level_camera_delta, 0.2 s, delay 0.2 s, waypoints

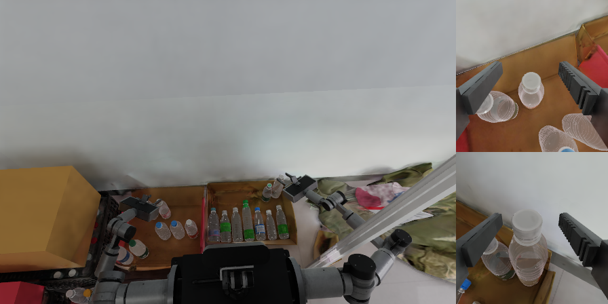R 300 1248 670, -48 49 73, 83 -1 55, 54. L -371 1217 531, 26 70 67, 93 -1 -36, 54. Camera 1486, 0 83 56, 100 0 0

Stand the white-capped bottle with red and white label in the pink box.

R496511503499501501459 L500502499499500500501
